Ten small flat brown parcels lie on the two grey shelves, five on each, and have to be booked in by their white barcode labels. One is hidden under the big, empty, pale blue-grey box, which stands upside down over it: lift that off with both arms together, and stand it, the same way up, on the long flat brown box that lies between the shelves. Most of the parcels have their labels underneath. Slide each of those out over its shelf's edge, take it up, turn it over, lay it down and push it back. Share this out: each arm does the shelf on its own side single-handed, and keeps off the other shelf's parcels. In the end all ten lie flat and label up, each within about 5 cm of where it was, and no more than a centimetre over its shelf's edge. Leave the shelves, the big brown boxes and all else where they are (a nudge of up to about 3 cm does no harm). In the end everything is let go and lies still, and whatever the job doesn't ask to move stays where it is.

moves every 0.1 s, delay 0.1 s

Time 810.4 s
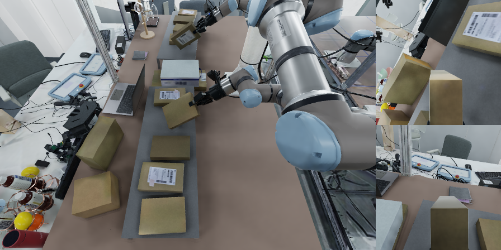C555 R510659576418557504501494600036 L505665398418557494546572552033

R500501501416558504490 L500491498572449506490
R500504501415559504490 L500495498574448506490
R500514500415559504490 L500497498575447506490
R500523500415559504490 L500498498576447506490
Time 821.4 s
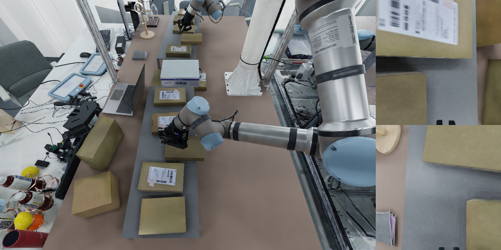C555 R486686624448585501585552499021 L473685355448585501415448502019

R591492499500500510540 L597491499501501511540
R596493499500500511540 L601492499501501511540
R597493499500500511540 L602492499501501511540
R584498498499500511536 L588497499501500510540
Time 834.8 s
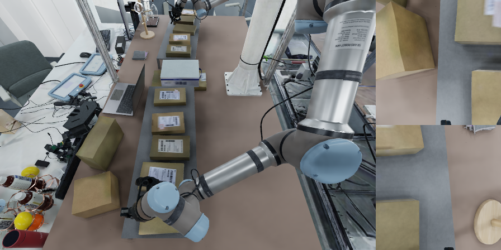C555 R462689674451587510415450518000 L447689274450587497586550504001

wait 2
R498506500 L498507501
R496511500 L495513501
R494521500 L493523502
R493530499 L493532502
R498529498 L500529502
R503527497 L508524502
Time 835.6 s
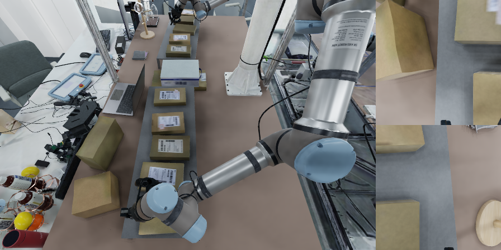C555 R461693674451587510415450518000 L445693275450586497586550504001

R513519496 L522516502
R521512495 L534509502
R534507493 L547506502
R543503490 L556503503
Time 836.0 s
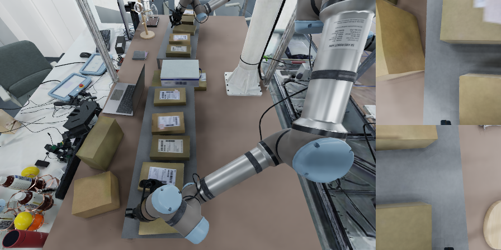C555 R463698673451587510415450518000 L449698275450586497586550504001

R550501489 L562502503
R555500488 L565502504
R549500489 L558501503
R542500491 L549501503
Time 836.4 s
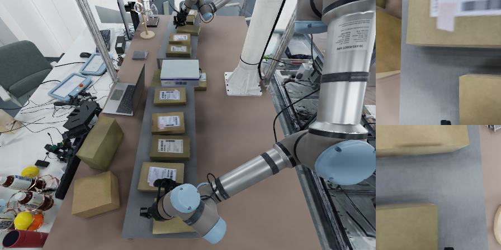C555 R474699671451587510415450518000 L463698276450586497586550504001

R527492494 L533493502
R514485497 L518486501
R504469498 L507472500
R499457500 L500459499
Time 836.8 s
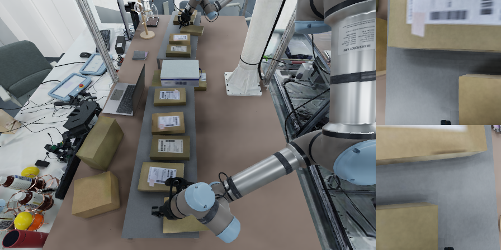C555 R482697669451586510415450518000 L472697277450586497586550504001

R508457499501500501540 L508458500500499500540
R520461496501500502540 L517462500500499501540
R545472492502500505540 L541473502500499501540
R565482487502500507540 L561484503500500502540
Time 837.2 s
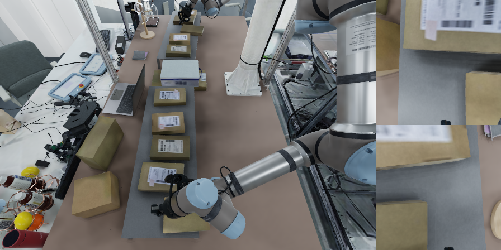C555 R484688669450586510416449518007 L473687277450586497586551504006

R583489483502500509540 L579491504500500502540
R593492480502499510540 L591496505500500503540
R598492479502499511540 L596498506500500503540
R600492479501499511540 L598499506500500503540
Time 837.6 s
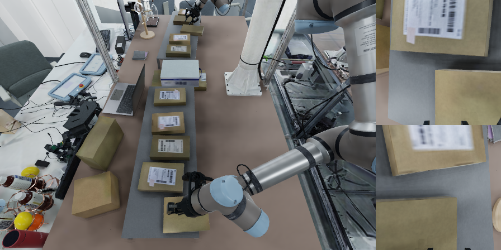C555 R502685666445582512419443516046 L490684277448585497585552505044

R588496481501499510536 L585505506500500503540
R575500483501499509522 L572511505500500503529
R551516487500499508509 L549526503500500503514
R532531490500499507507 L530540502500500504508
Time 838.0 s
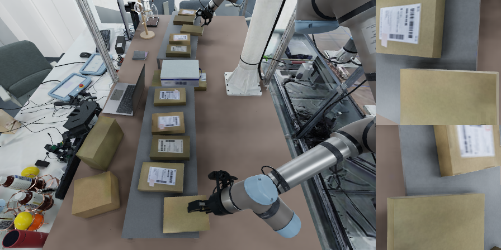C555 R525686662438578514424437515083 L510685279446584497584554504083

R517538493500499506500 L517544500500500503500
R508540497500499505500 L508542500500500503500
R503530498500500503500 L504530499
R501520499 L501519500
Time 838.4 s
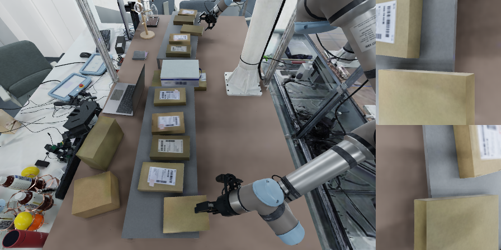C555 R530693660434574513427433515087 L516695279443582497582557504088

R500511499 L500511500
R500506500 L500506500
R500503500 L500503500
hold
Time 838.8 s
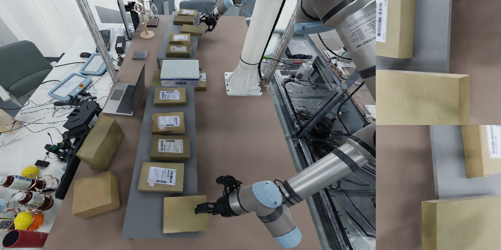C555 R530697660433573513428432515087 L516698279443582497582558504088

hold
hold
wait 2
R498503500501500504500 L498504500500500504500
R497507500502500508500 L496508500500500507500
